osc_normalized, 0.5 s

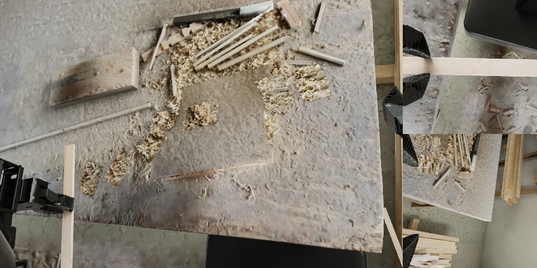R 374 -321 217, 77 26 -59, 31 -95 -2, 95. L 138 447 44, -15 10 -98, -24 96 13, 25. Camera 140 -213 715, 26 40 -88, 11 -92 -38

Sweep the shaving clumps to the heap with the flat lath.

[0.000, 0.000, 0.000, 0.000, 0.000, 0.000, -1.00, -0.093, 0.171, -0.040, 0.000, -0.002, -0.155, 1.00]
